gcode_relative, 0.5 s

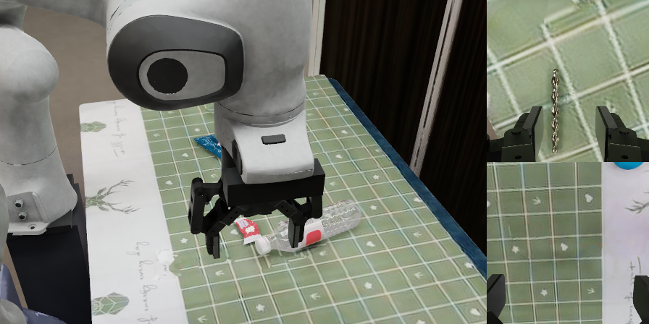R 329 -259 307, -1 1 -100, -100 1 1, 85. L 324 604 58, 1 1 -100, -35 -94 -2, 36. Camera 214 -730 775, 17 79 -59, 98 -21 0

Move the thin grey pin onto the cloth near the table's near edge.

T2 G91 G1 X-0.7 Y2.5 Z-20.7 A-0.2 B0.1 C-0.1 S25.9
